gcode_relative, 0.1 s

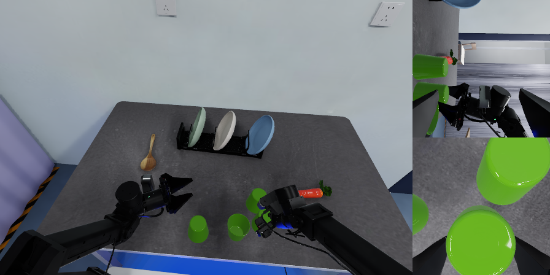R 255 -188 62, 33 25 -91, 58 -81 -1, 64. L 280 85 190, 45 -89 -1, 3 0 100, 83. Camera -66 15 798, 69 4 -72, 8 -100 2

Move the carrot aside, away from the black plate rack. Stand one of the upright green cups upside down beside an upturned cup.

T1 G91 G1 X0.0 Y0.0 Z0.0 A0.0 B0.0 C0.0 S45.7
T2 G91 G1 X0.0 Y0.0 Z0.0 A0.0 B0.0 C0.0 S82.2
